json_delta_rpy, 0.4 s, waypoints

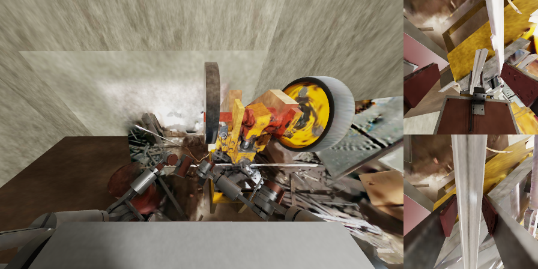R 513 -54 9, 43 -20 -88, 75 -47 47, 30. L 523 68 66, 14 -55 -83, 81 -42 41, 84. Base. Camera 58 0 886, 74 0 -68, 0 -100 0

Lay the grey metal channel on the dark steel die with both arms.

{"right": {"position": {"x": -0.7, "y": 1.5, "z": 1.8}, "rotation": {"roll": 0.1, "pitch": -0.2, "yaw": 0.4}, "grip": 0.18}, "left": {"position": {"x": 0.8, "y": -1.6, "z": -1.4}, "rotation": {"roll": 0.1, "pitch": 0.5, "yaw": -0.4}, "grip": 0.88}}
